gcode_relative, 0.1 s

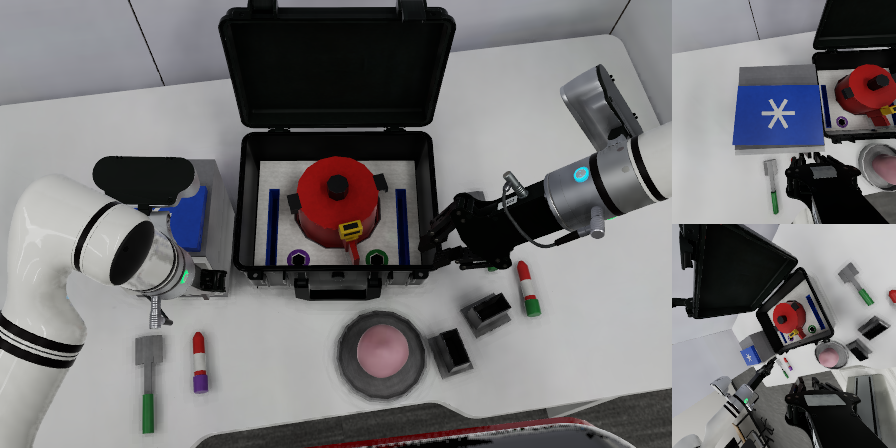R 330 -108 253, 3 70 -71, -50 -60 -62, 21. L 362 171 125, 21 -2 -98, -11 -99 0, 24. Camera 107 26 827, 42 -5 -91, -11 -99 0

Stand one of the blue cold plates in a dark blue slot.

T1 G91 G1 X0.0 Y0.0 Z0.0 A0.0 B0.0 C0.0 S21.9
T2 G91 G1 X-1.1 Y2.7 Z20.9 A-0.1 B-0.2 C-0.3 S35.8
